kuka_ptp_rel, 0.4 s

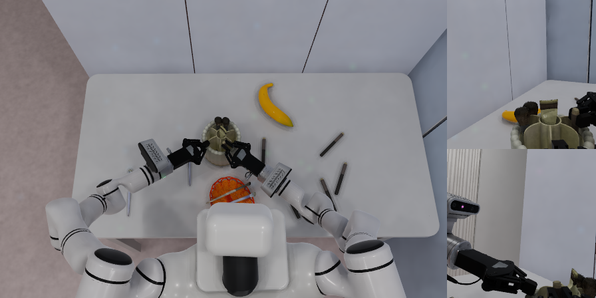R joints 23 118 -140 -31 15 -60 10, 399 8 141, 65 76 2, 76 -64 12, 11. L joints -28 -92 155 49 157 -47 -208, 411 67 126, 53 -81 -24, -84 -54 0, 0. Camera -35 30 1269, 35 -1 -94, -3 -100 0

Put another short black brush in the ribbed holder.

R: PTP_REL {A1 -4.63, A2 -3.96, A3 -1.16, A4 -7.81, A5 -0.78, A6 2.22, A7 -0.82}
R: GRIP(20.1)
